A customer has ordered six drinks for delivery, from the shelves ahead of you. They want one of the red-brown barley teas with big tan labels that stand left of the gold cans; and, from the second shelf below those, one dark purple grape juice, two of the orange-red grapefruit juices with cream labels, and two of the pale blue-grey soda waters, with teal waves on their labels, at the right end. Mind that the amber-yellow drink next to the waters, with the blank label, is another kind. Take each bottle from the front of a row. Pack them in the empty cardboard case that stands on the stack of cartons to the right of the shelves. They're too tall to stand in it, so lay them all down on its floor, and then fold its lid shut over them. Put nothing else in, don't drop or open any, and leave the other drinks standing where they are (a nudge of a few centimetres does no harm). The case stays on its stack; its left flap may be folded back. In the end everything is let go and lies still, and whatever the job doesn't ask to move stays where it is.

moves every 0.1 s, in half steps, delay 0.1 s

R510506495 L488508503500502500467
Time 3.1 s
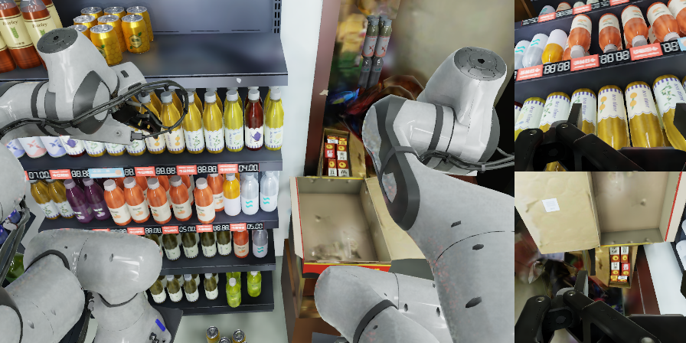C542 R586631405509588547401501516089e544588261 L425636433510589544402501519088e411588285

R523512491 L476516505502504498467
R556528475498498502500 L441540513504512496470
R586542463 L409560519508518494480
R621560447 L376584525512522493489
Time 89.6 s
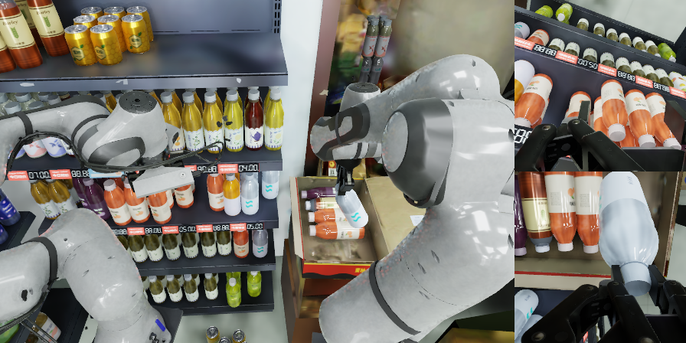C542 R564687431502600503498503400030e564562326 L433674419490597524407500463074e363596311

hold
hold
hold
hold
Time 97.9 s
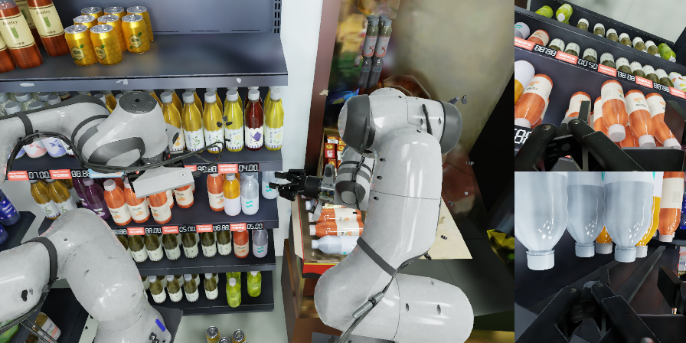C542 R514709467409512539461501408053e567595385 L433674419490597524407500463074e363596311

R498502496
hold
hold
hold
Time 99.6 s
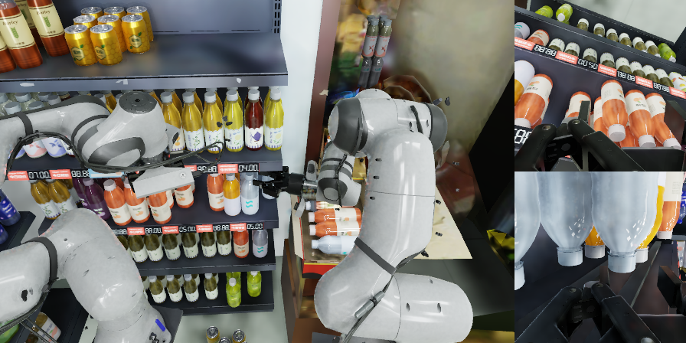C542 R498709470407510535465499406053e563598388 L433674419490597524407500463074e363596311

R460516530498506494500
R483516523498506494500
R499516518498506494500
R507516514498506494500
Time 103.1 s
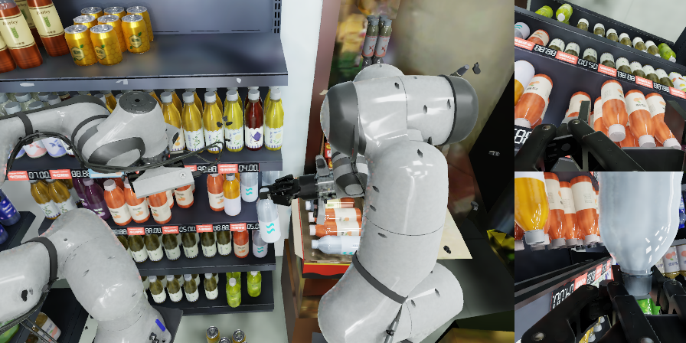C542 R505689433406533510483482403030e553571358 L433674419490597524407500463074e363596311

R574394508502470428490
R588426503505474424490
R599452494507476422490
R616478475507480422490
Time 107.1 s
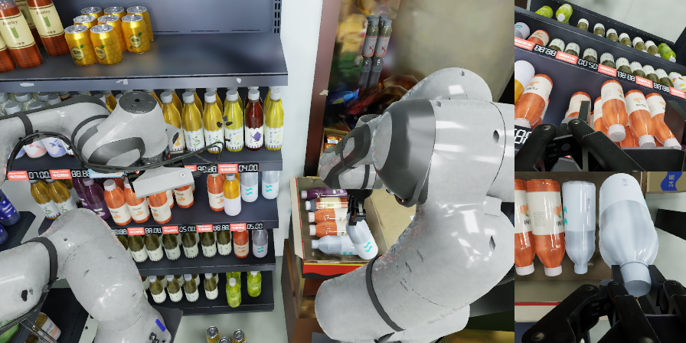C542 R572703414502600496495496400030e561562327 L433674419490597524407500463074e363596311

R526594498
R518578499
R514566499
R506560500
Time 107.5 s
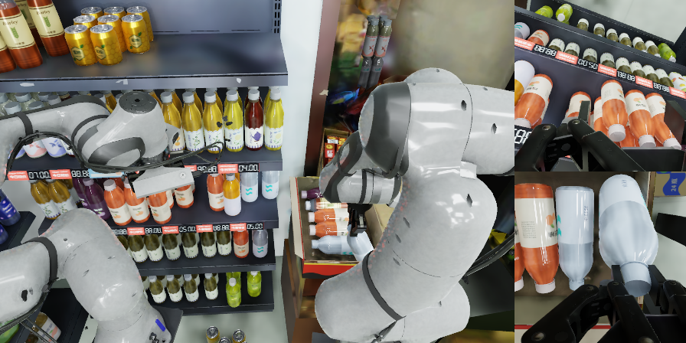C542 R574715413502600495496495400030e560564339 L433674419490597524407500463074e363596311

R498558500
R468560502502498504490
R438562502502498506490
R416570505498498508490
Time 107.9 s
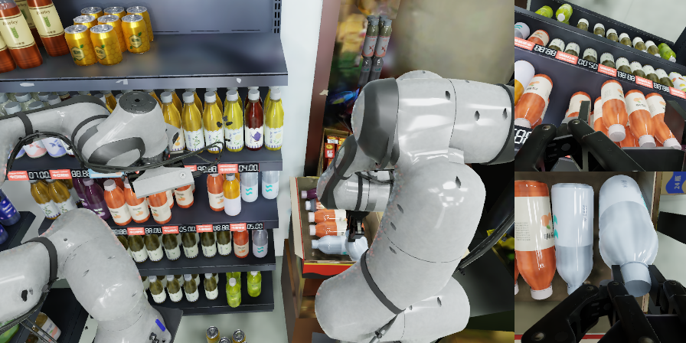C542 R573721413501600495496495400030e560566346 L433674419490597524407500463074e363596311

R406584500494498508490
R414598503490498507490
R426610504484498507490
R446614503480500505490
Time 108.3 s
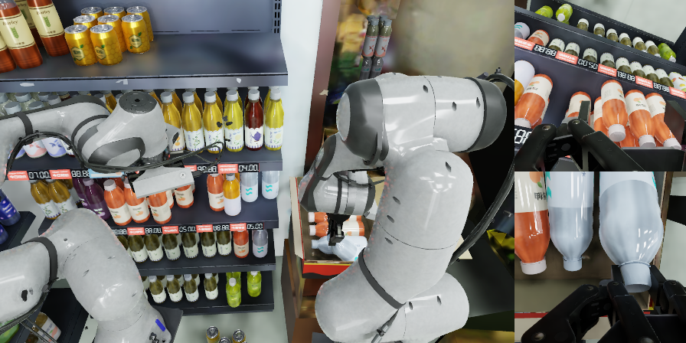C542 R557729415497600492497492400030e555570356 L433674419490597524407500463074e363596311

R464616502478500505490
R482608497476502505490
R496600494478502505490
R505590490478502503490
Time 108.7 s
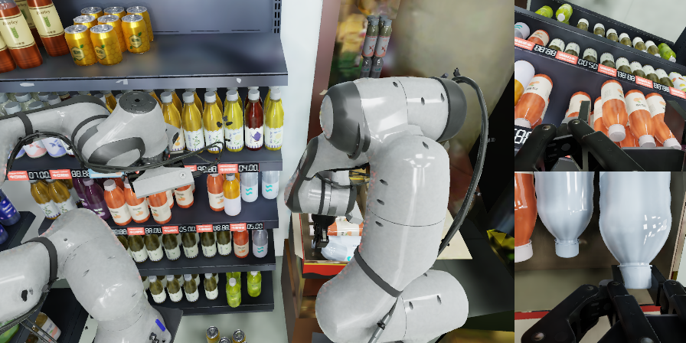C542 R550740416495598483497483402030e553577368 L433674419490597524407500463074e363596311

R507584486480502503490
R509578485482502505490
R509576483482502505490
R509570481484502505490
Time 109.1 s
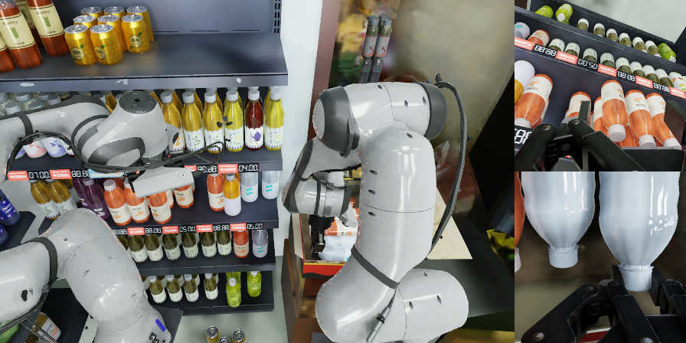C542 R549747416494597476497476403030e552583375 L433674419490597524407500463074e363596311

R511564481484502505490
R511550483488500505490e514540539
R513540485492500504490e514530529
R513530485496500504490
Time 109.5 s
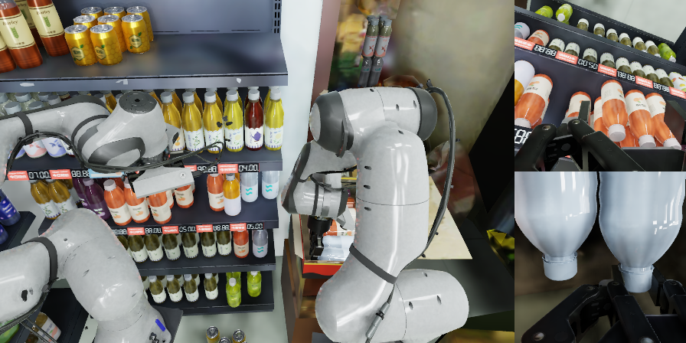C542 R548753415493595470496470405030e552587380 L433674419490597524407500463074e363596311

R515524485
R515522485496498502514
R515522485496498502511
R515522485496498502511
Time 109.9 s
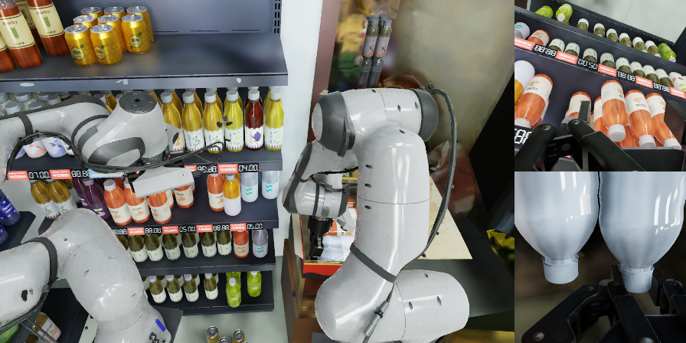C542 R548754415492595470496469405033e553589381 L433674419490597524407500463074e363596311

R511516489
R506512494
R502506498
hold
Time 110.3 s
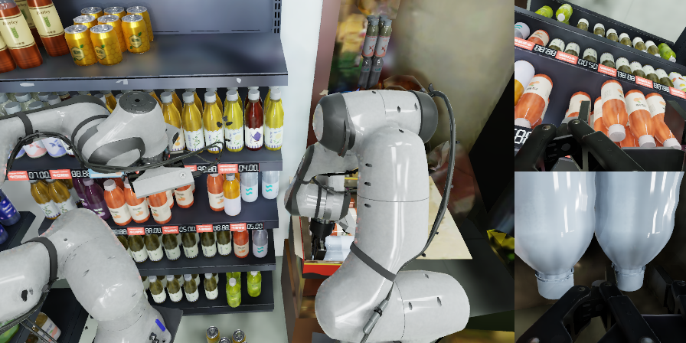C542 R550756413491594468497468405041e554590382 L433674419490597524407500463074e363596311

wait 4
R500484504
R502470508
R505438516502500498500
R509406525
R515370521510506497500
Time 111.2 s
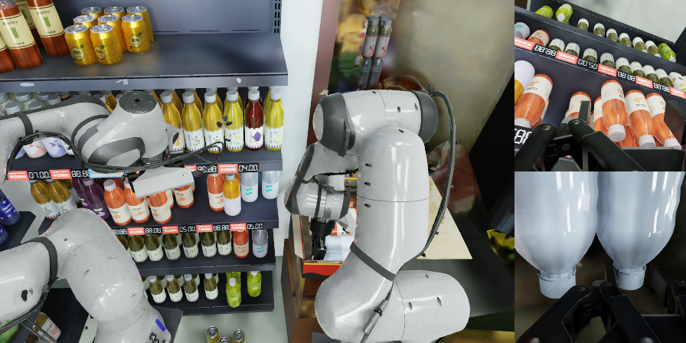C542 R550754414491594468497468405041e554589381 L433674419490597524407500463074e363596311

R519348511516510495500
R531324488525518489500
R536306464531526486500
R559306445531534484500
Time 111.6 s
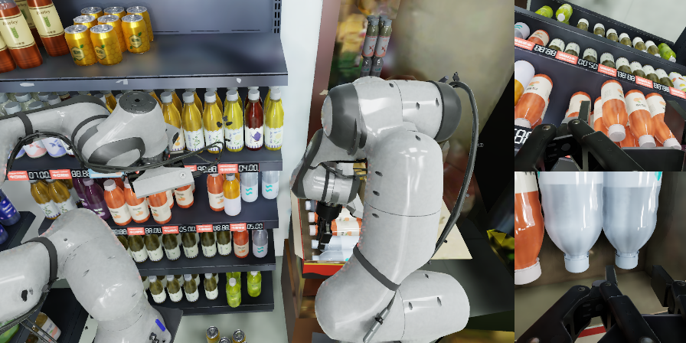C542 R555737420491597476492476403041e556578368 L433674419490597524407500463074e363596311

R580310437533540482500
R610342432529544484500
R630370430523546485500
R650408431515548489500
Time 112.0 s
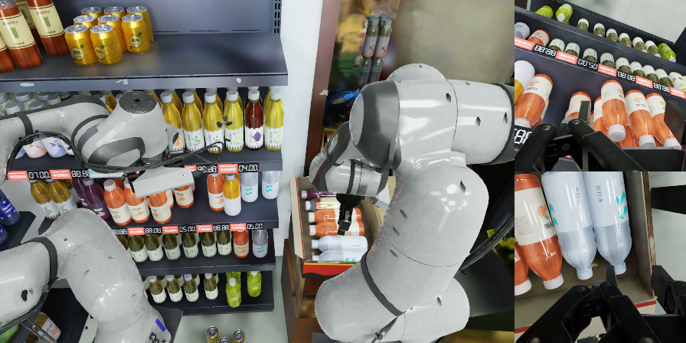C542 R569713416497600491474491404041e559565342 L433674419490597524407500463074e363596311

R660434435506546492500
R664452444502546494500
R665462450500546494500
R667466458498544492500
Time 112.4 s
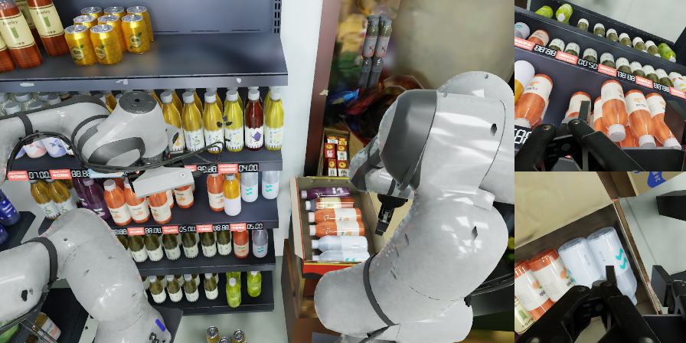C542 R595704407500600496452496412041e564562327 L433674419490597524407500463074e363596311

R670466464498542492500
R662470472496540492500
R654476475494538494500
R631484482492532494500
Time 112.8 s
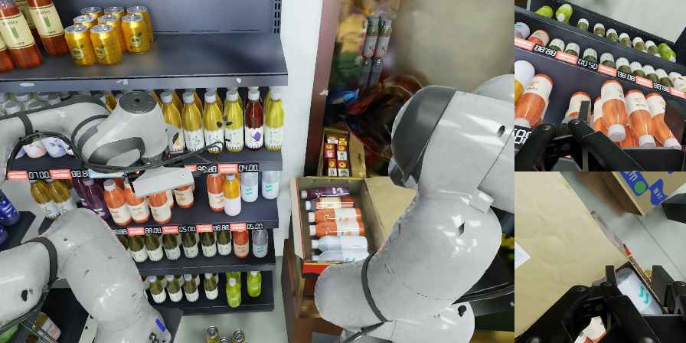C542 R621699400501600497435498424041e567562325 L433674419490597524407500463074e363596311

R611488487492526496500
R578494495494518496500
R554496499496514498500
R528498504496508500500
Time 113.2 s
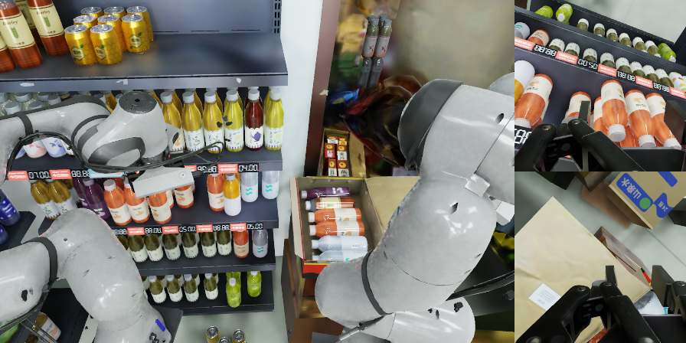C542 R637697397503600495426499433041e570563330 L433674419490597524407500463074e363596311

R512498507498506500500
R502496508
R498496508
R496496508
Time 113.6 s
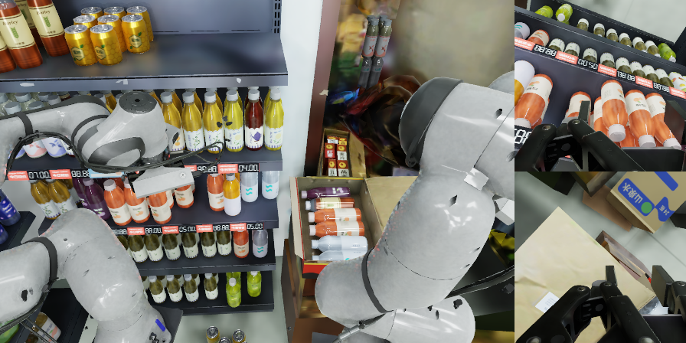C542 R640697397504600493425499434041e571563331 L433674419490597524407500463074e363596311

R496496508
R496496508
R496496508
R496498506
R496500504
hold
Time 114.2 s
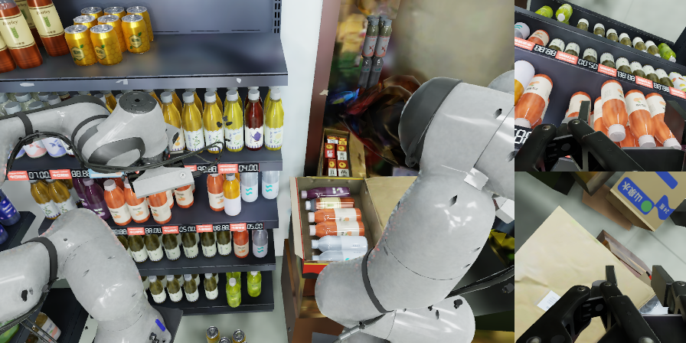C542 R640697398504600493424498435041e571563332 L433674419490597524407500463074e363596311

hold
hold
hold
R513506491498500500460
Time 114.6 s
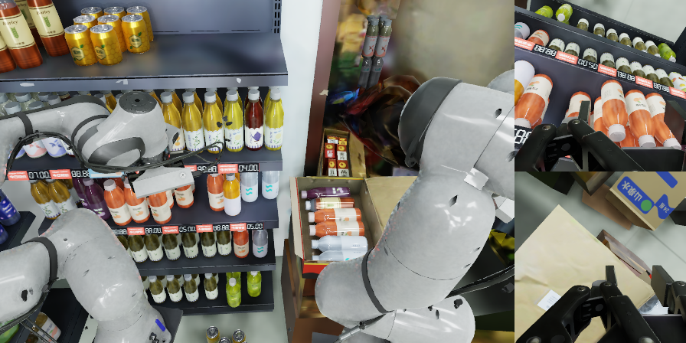C542 R640697398503600493424498435041e571563332 L433674419490597524407500463074e363596311

R523512485498502500460
R556526465498504498463
R587540449498506496473
R616552435498506494483
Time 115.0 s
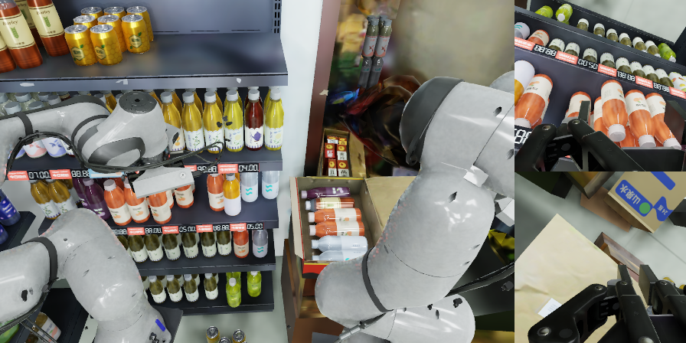C542 R643698395503600492422497438013e572564333 L433674419490597524407500463074e363596311

R635562428496506494493
R628560435496504494500
R615554447496502494500
R586542465498498494500
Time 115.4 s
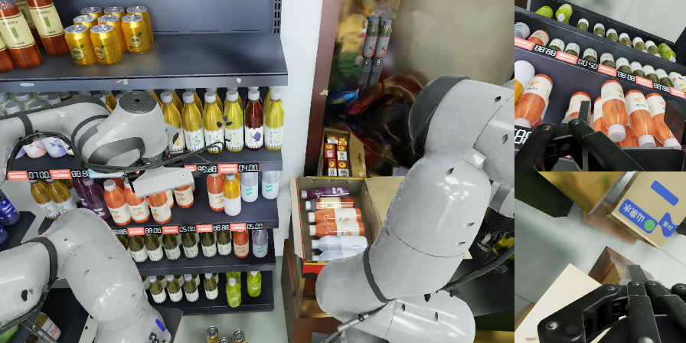C542 R659705384503599490418497444000e578567341 L433674419490597524407500463074e363596311

R563532480498496494500
R541518490500494494500
R526510498502494496500
R518504499504494496500
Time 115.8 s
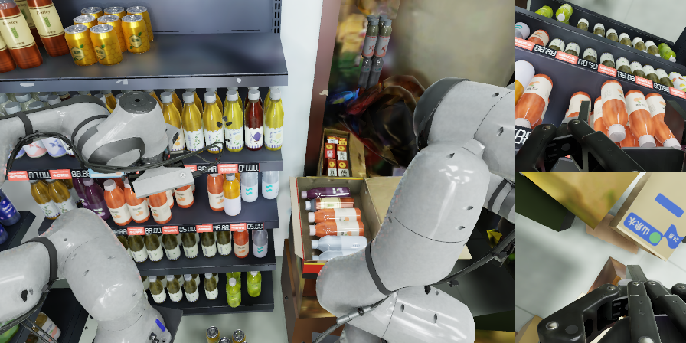C542 R667710380505599488417497445000e582570347 L433674419490597524407500463074e363596311

R516502499504494496500
R514502499504494496500
R514502499504494496500
R510502497502494498500
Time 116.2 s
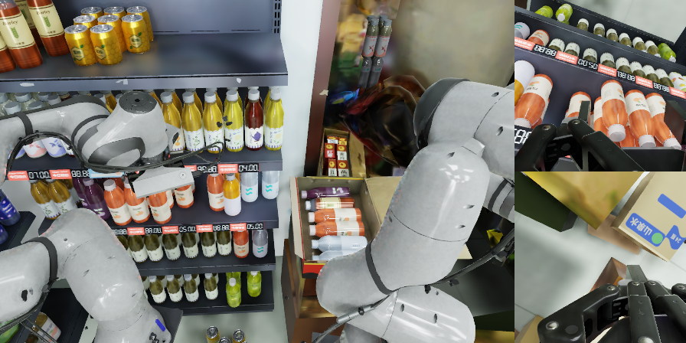C542 R668710380506599488417498444000e583570347 L433674419490597524407500463074e363596311

R504504498
hold
R496504504
R496502504
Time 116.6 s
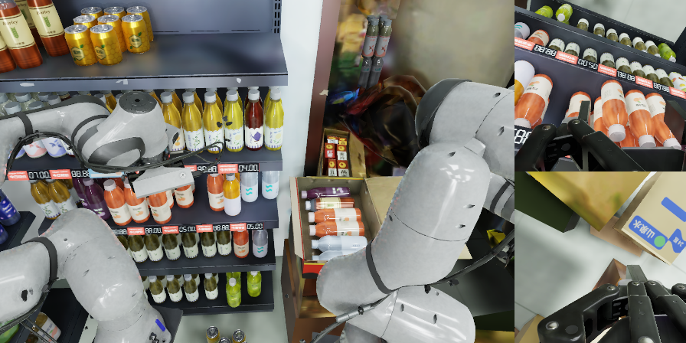C542 R669710380507599489418499443000e583571347 L433674419490597524407500463074e363596311

R496500502
hold
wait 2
R498508502508502504500
R498516504515502511500
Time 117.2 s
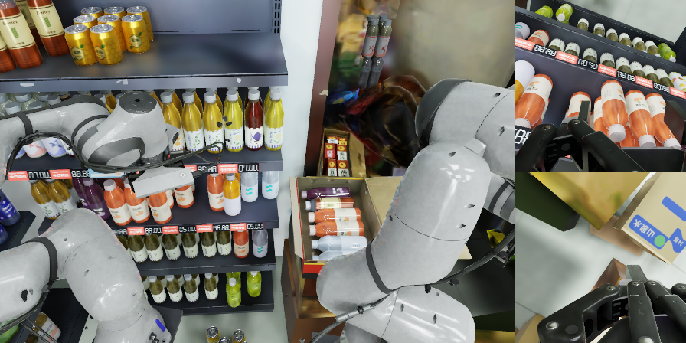C542 R669710380506599489418499443000e584571347 L433674419490597524407500463074e363596311

R500532508531502522500
R502546508540502528500
R507558510552502535500
R511568515560502542500
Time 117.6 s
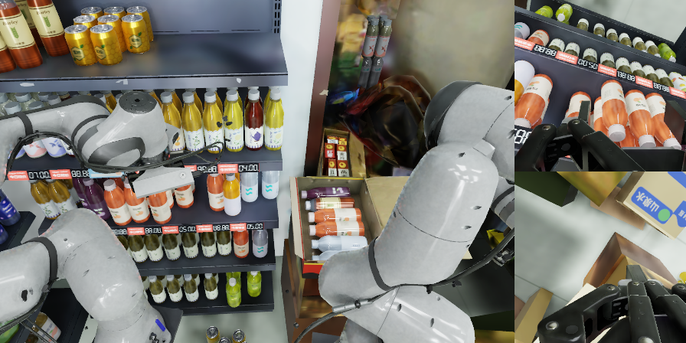C542 R667715381496600506417500444000e588572346 L433674419490597524407500463074e363596311

R511572523565500548500
R514576529571498548500
R516576535573498548500
R518580537575500549500
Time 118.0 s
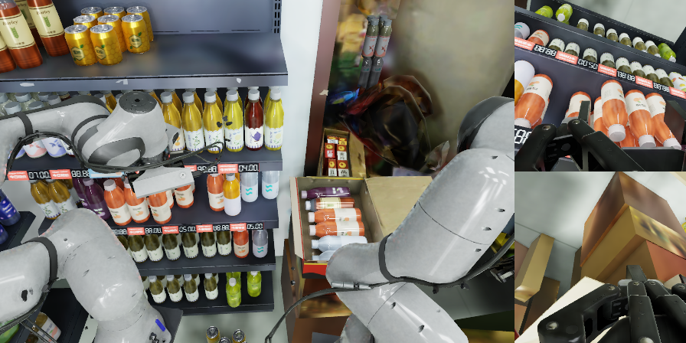C542 R667724382475589539415499447000e603580344 L433674419490597524407500463074e363596311

R516582541577500549500
R513582543577500549500e652678433
R498578560570498542500e628676437
R485572575560498538500
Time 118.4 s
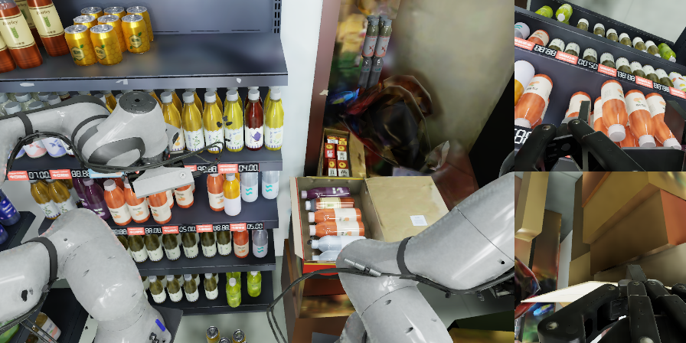C542 R666735386458560568414499448000e622598337 L433674419490597524407500463074e363596311

R470556594544496529500
R458544606531494520500
R452530605521492513500e523568509
R448520599515492511500e513548509
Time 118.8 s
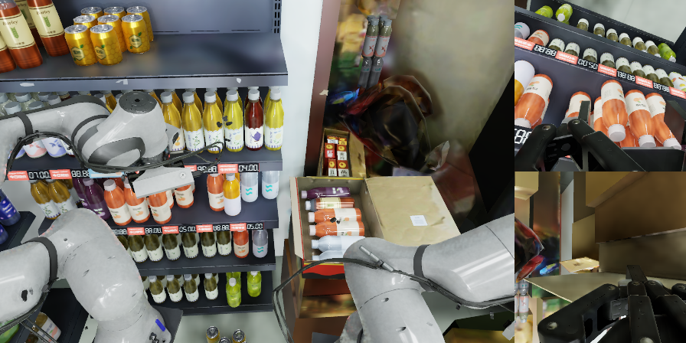C542 R662744398453537580414499449000e633616332 L433674419490597524407500463074e363596311

R462514572510494507500
R473514544506498504500
R489510519
R496508506
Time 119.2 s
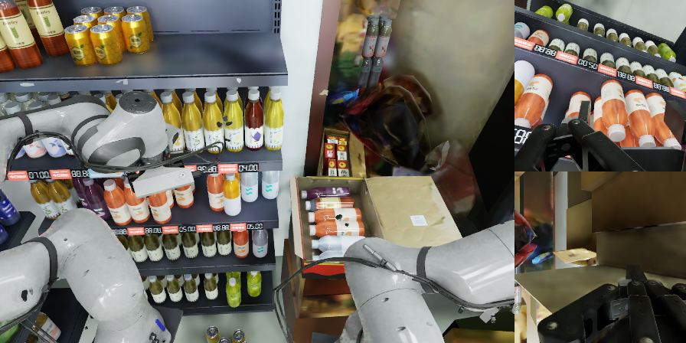C542 R655746410450530581415500448000e634621333 L433674419490597524407500463074e363596311

R498492500
R498478498
R494446500e491460477
R492418502e482436473
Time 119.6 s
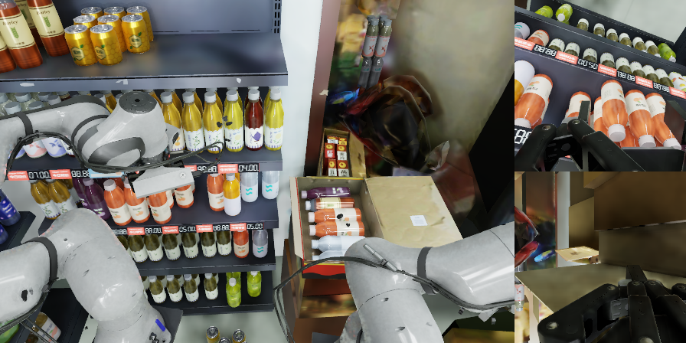C542 R656745411451529582414500449000e634620332 L433674419490597524407500463074e363596311

R478382499496492502500
R465360490490486501500
R441344488484480501500
R420334491480476499500
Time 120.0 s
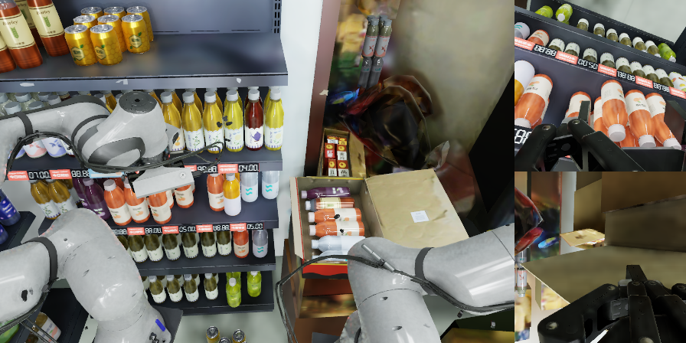C542 R658731413452528583414503449000e631612329 L433674419490597524407500463074e363596311

R396332492472468494500
R382338491467462490500e369334518
R362350492457456481500e346336525
R352364493453454475500
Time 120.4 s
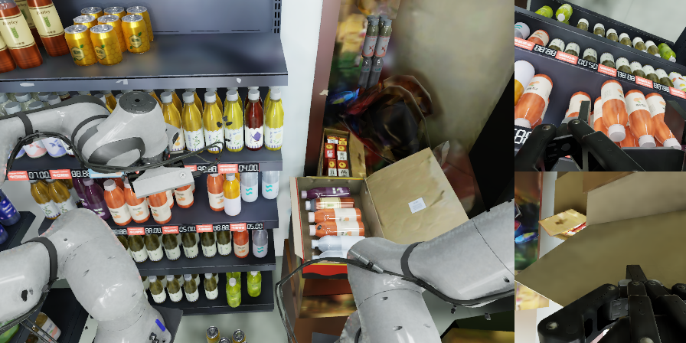C542 R649709415443536574421504438000e619592330 L433674419490597524407500463074e363596311

R340388492448456465500
R334408492444460457500
R326434490445464451500
R323450485445466445500
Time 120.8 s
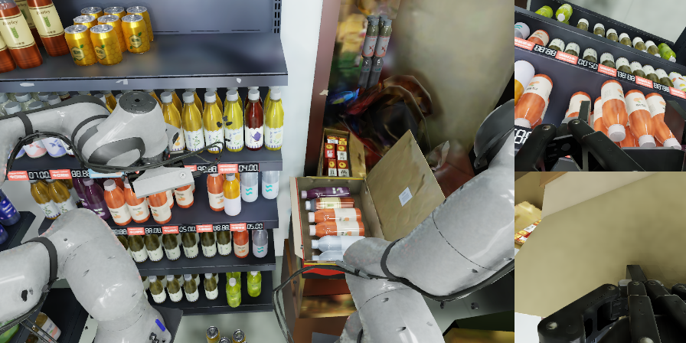C542 R629692420437558552437502422000e597574334 L433674419490597524407500463074e363596311

R323474481447472441500
R327492478452476437500
R333514476454482435500
R341530475458484433500
